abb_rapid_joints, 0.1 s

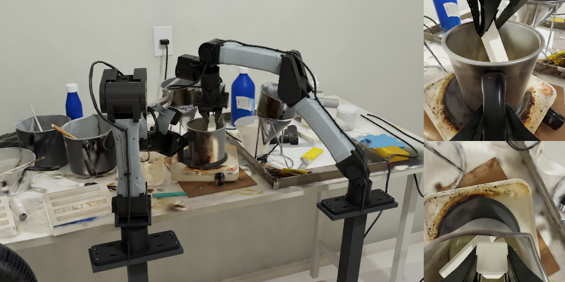R joints 45 133 138 -89 19 73, 367 -18 158, 31 -16 -94, -48 -88 0, 23. L joints -15 84 27 31 48 18, 302 100 129, 39 -87 -29, -91 -42 2, 18. Camera -953 469 675, 87 -32 -38, -35 -94 0
T_ROB_R: MoveAbsJ [45.4,133.5,138.2,-88.8,19.5,72.9], vmax, fine, tool0;
T_ROB_R: g_MoveTo 22.9;
T_ROB_L: MoveAbsJ [-15.1,83.6,27.4,30.9,47.8,18.1], vmax, fine, tool0;
T_ROB_L: g_MoveTo 17.5;

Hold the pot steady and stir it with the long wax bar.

T_ROB_R: MoveAbsJ [46.2,131.3,134.9,-85.7,21.9,70.9], vmax, fine, tool0;
T_ROB_R: g_MoveTo 0.0;
T_ROB_L: g_MoveTo 0.0;
